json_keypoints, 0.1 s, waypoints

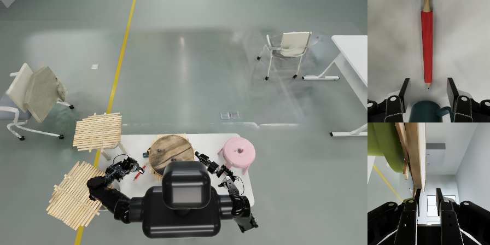R 360 -112 283, 70 71 0, 0 0 100, 24. L 341 306 53, 22 -16 -96, 57 82 0, 51. Camera -95 5 1431, 52 -3 -85, -2 -100 2
{"right": {"points": [276.1, -197.5, 282.5, 360.3, -111.9, 260.9, 360.3, -112.0, 304.5]}, "left": {"points": [314.2, 325.6, 168.6, 361.3, 335.5, 53.1, 320.6, 277.5, 53.3]}}

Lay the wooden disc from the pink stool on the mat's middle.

{"right": {"points": [274.9, -225.7, 280.8, 359.5, -140.8, 258.5, 359.6, -140.7, 302.7]}, "left": {"points": [314.6, 325.4, 169.0, 361.5, 335.5, 53.3, 321.0, 276.7, 53.8]}}
